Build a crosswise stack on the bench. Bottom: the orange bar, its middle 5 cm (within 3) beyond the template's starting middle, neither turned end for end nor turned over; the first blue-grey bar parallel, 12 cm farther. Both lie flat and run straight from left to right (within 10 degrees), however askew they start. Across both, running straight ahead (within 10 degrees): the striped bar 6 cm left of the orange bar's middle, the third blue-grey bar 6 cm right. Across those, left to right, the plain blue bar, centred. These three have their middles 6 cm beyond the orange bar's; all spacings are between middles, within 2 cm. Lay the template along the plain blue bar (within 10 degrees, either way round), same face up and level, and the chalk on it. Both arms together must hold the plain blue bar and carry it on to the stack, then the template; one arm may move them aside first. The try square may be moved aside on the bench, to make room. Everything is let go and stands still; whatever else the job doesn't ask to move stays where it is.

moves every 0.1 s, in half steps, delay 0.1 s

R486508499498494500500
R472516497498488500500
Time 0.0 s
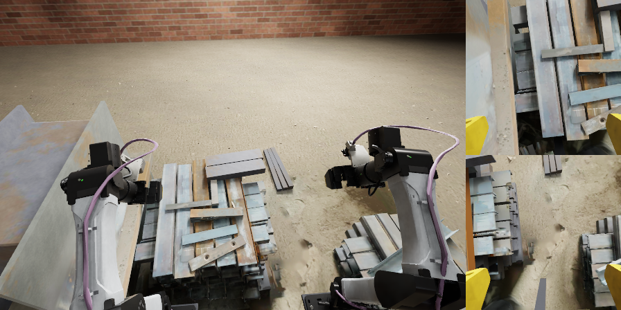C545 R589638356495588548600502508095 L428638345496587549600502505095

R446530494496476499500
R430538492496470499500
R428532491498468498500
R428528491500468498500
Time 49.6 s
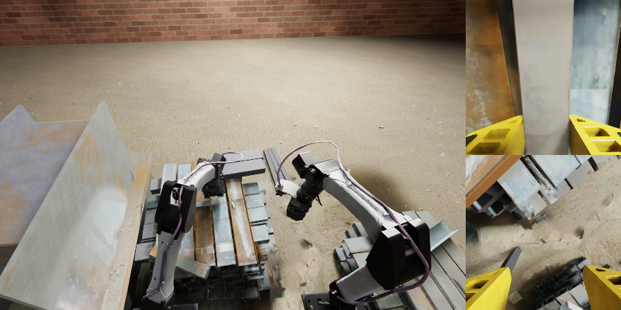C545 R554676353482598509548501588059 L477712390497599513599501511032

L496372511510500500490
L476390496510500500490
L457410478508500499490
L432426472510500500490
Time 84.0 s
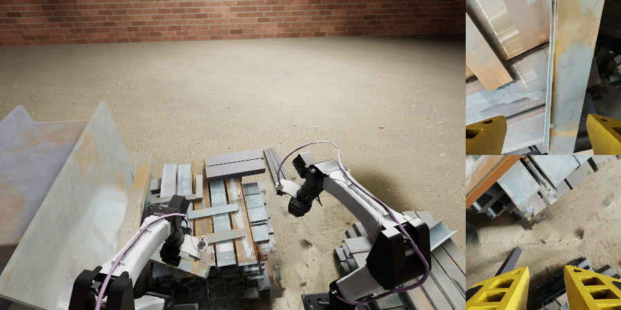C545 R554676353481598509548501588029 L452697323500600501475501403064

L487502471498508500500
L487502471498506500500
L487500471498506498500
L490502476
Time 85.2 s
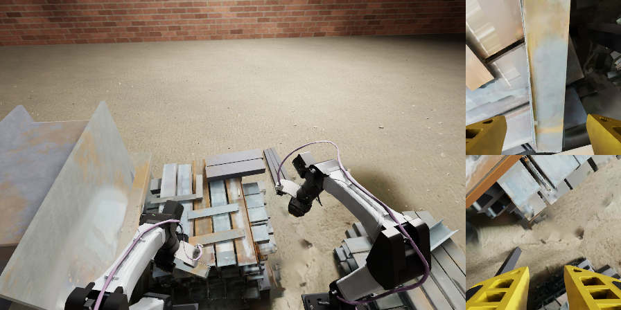C545 R554676353481598509548501588029 L449697318500600500470500404064

hold
hold
hold
hold
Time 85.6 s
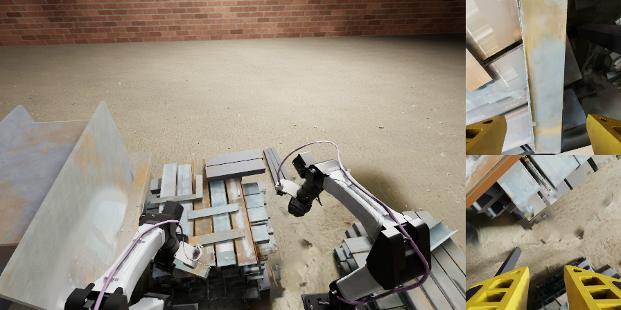C545 R554676353481598509548501588029 L449697317501600500470500405064

hold
hold
L498520502
L496534499
L496544501
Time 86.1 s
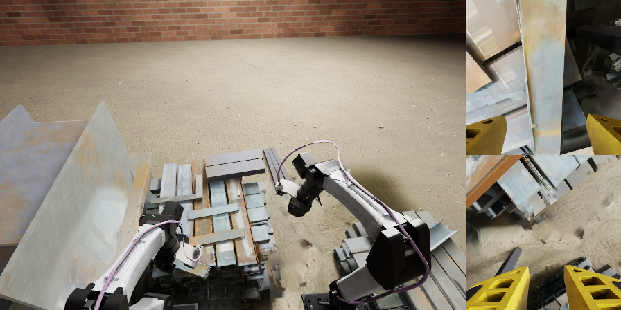C545 R554676353481598509548501588029 L449698317501600499470499404064

L496540509
L499534516506502501500
L499528518506502501500
L499520516
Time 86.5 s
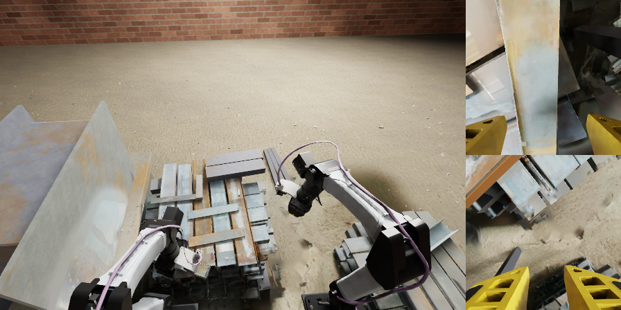C545 R554676353481598509548501588029 L448704315501600498471498404064

L499518514
L500520512
L498522510
L498524510
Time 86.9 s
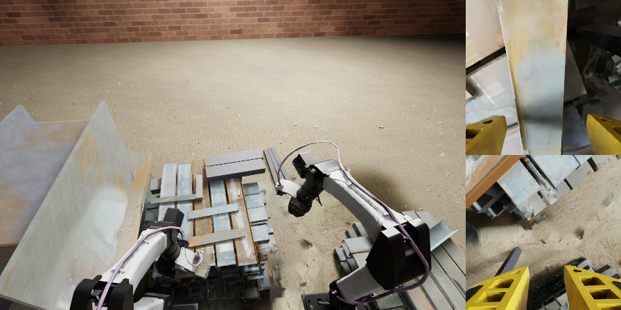C545 R554676353481598509548501588029 L448706316501600499470499405064

L498518510
L498512510
L498506510
L498506510
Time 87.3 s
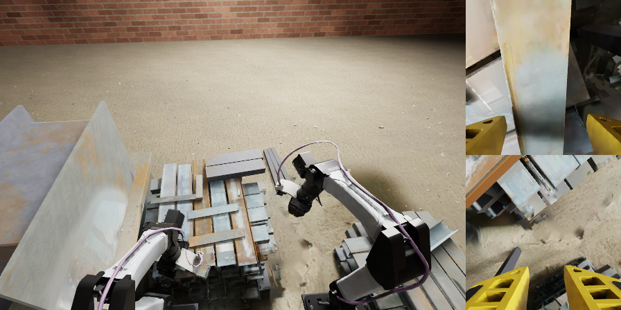C545 R554676353481598509548501588029 L448708316501600499470500405064

L499506508
L499504506
L497502504
hold
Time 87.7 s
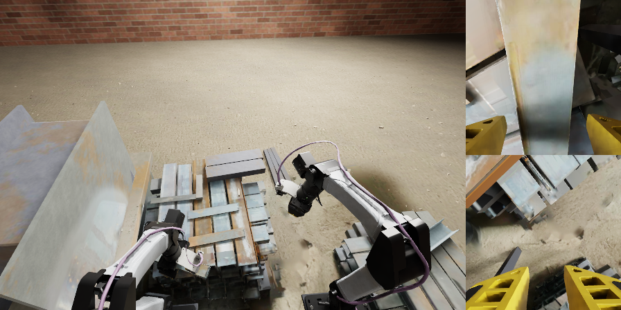C545 R554676353481598509548501588029 L449709317501600500470500405064

hold
hold
hold
L498500500500500502460
L498500500500500502460
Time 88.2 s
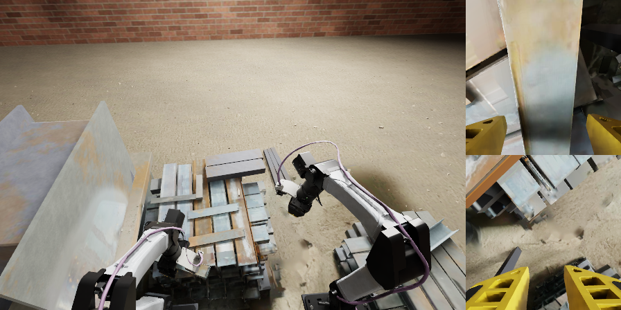C545 R554676353481598509548501588029 L448709317501600500470501405055

L498500500500500500460
L498500500500500500462
L498500498500500500462
L500500498500500500462
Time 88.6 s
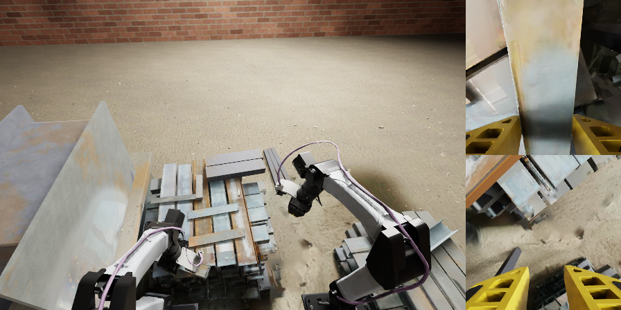C545 R554676353481598509548501588029 L448709317501600500470501405039

L500486498
L500472500
L500456500500498500490
L501438504
L507444519504484499490
L510458526504472499490
